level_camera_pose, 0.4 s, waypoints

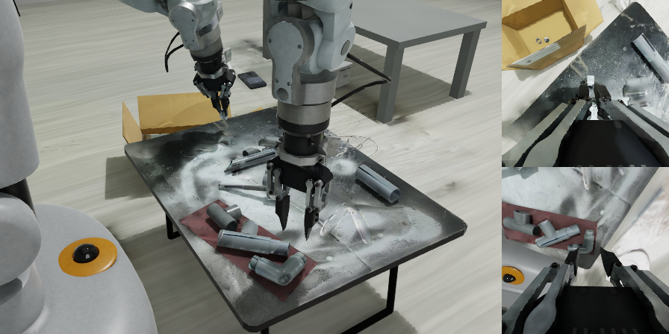R 67 473 562, -1 100 -4, 81 -1 -58, 37. L -65 511 1028, 15 94 29, 96 -6 -27, 10. Camera 823, 0 54 84, 100 0 0
R517618391499600496581499442037 L484628507515594529596494473010

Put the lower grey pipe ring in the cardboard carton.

R517618391499600496581498442038 L459635539521592533592493461000
